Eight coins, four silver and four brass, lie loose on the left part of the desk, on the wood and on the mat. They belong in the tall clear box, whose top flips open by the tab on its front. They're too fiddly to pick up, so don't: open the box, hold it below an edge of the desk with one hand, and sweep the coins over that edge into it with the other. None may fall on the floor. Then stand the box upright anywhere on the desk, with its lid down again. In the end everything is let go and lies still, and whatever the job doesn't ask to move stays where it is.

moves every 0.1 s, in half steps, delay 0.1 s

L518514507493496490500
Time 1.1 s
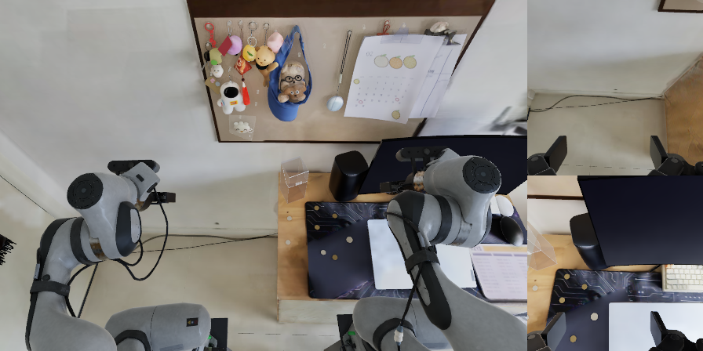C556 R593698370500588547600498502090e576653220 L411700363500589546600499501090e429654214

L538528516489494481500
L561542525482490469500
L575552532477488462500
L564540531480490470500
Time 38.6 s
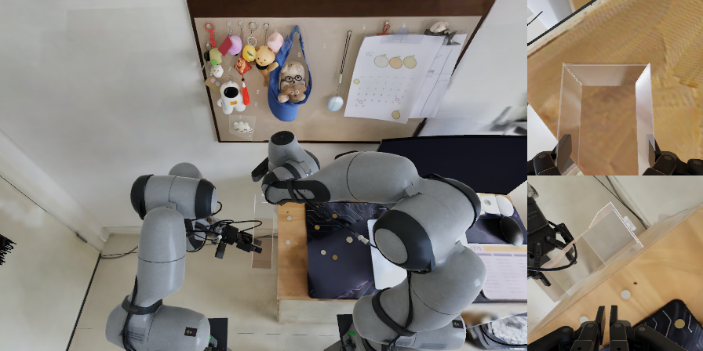C556 R510760392501600496557503582010e570633311 L491807365591530472497573568082e435672349

R564530496506448504500 L530522498
R549548498505450502500 L523522498
R535562500505450502500 L522522499
R517548503507464501500 L518522501503496497490
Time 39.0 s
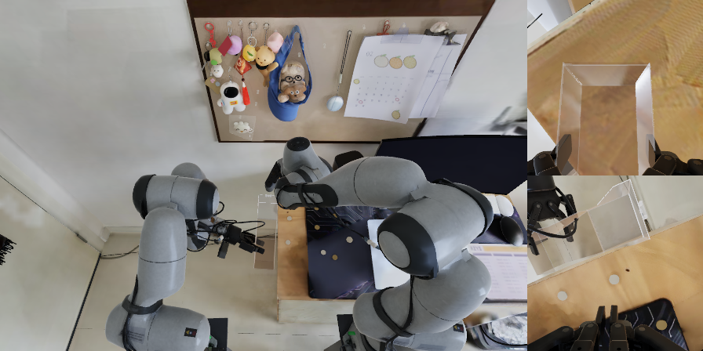C556 R520766390500600497534503594010e572632309 L492807364591530471498573568082e436672348

R504554509507470501500 L518522501503496497490
R493558514505472502500 L515522500503496497490
R488562516503474503500 L515522500
R486560517503478503500 L515522500
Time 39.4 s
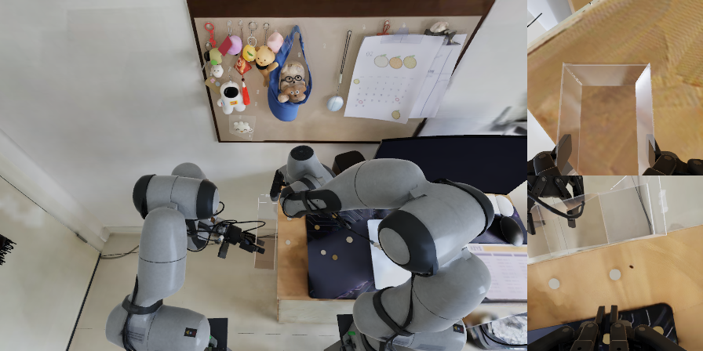C556 R522771389501600499521501598010e573632311 L493807364591530471498573568082e436672348

R484556518502482504500 L515522500
R483548516503484501500 L515522500
R480542515503486501500 L514520496
R480538515503486501500 L510516498
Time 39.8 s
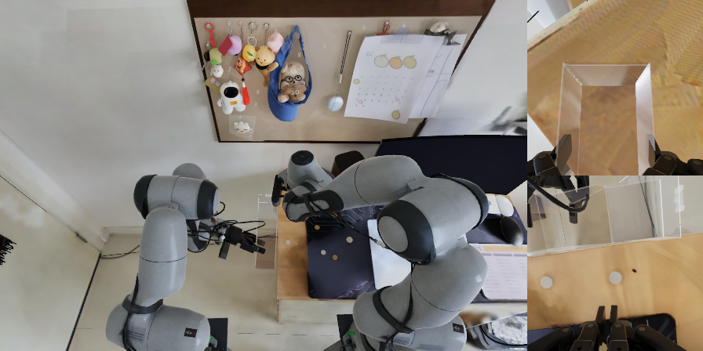C556 R523777389501600498514502599010e574634316 L494808364592530473497572569082e437673349

R479534518503486503500 L506510499
R479534518503488503500 L504504500
R482534519503488503500 L504500500
R481530517503490503500 L504498500
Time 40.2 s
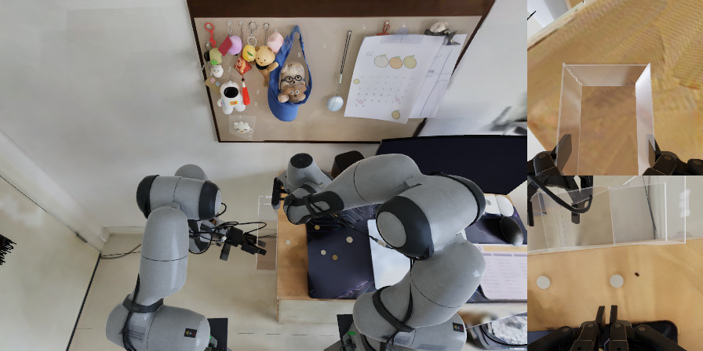C556 R522780389501600498510501599010e574636318 L494810364592529473497572569082e437675350

R481524517503492501500 L504498500
R481520517503494501500 L504498500
R481516517503494501500 L504498500
R482516519503496501500
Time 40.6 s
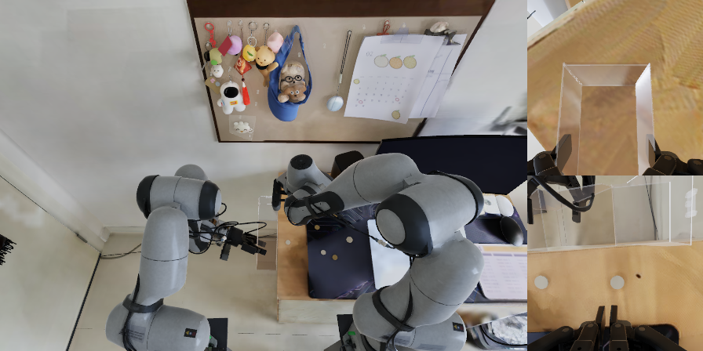C556 R522781389501600498509502600010e574636319 L494810364592529473497572569082e437675350

R482516519
R482516519
R482516519
R482516519
R481514517
R484512514
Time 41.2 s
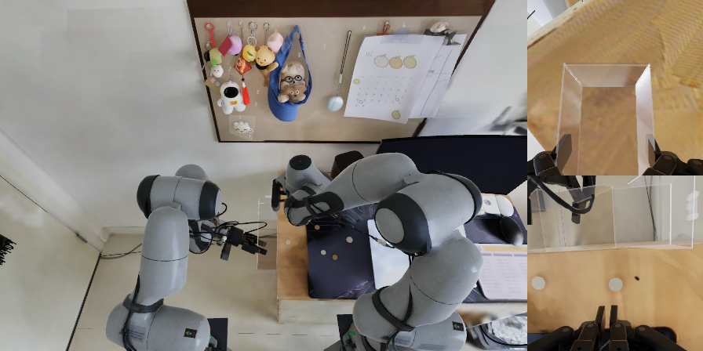C556 R521782390501600499506501600010e574637320 L495810365592529473497572569082e437675349

R491506509
R496502506
hold
R501496502
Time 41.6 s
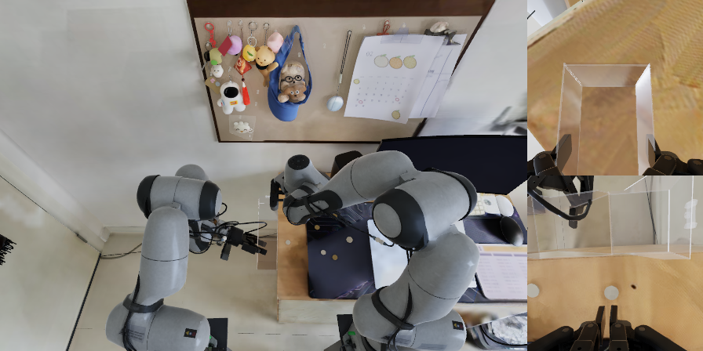C556 R520784391500600499506501600010e574638323 L495810365592529473498572569082e437675349

R502494499
R502494499
R502494499
R502494499
R502494499
R502494499
R502494499
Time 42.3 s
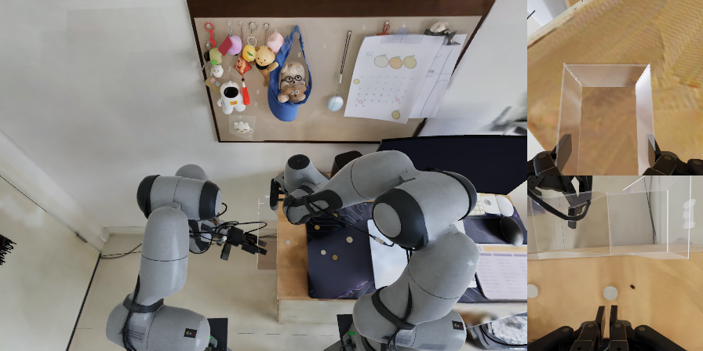C556 R520783391500600499507501600010e574638323 L495810365592529473498572569082e437675350

R489502500
R475510502
R472524501
R475540502
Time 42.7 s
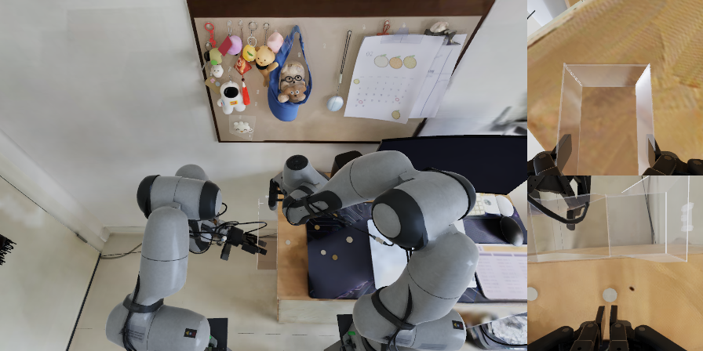C556 R518783391501600500507500600010e573639324 L495810364592529473498572569082e437675350

R484544503
R491542504
R495536504
R498528505
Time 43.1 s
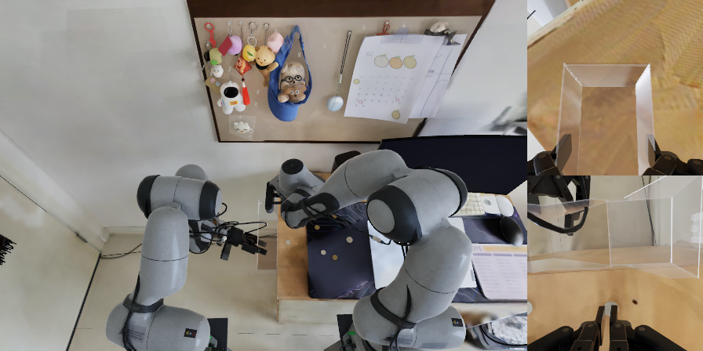C556 R516789391501600500507500600010e572641327 L495810364592529473498572569082e437675350

R497524503
R497522503
R496522502
R496524502
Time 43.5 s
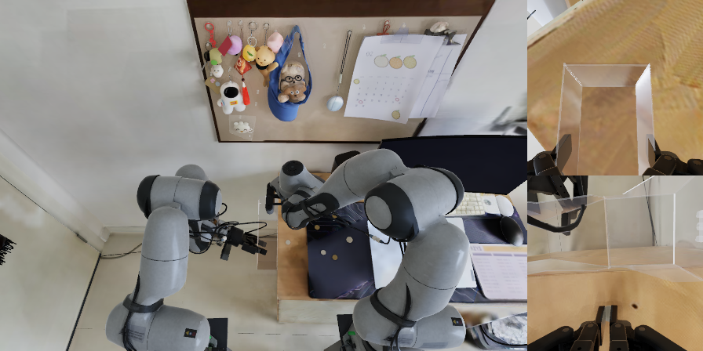C556 R516791391501600500507500600010e572643329 L495810364592529473498572569082e437675350

R495524498
R492528492
R484526483
R477524473
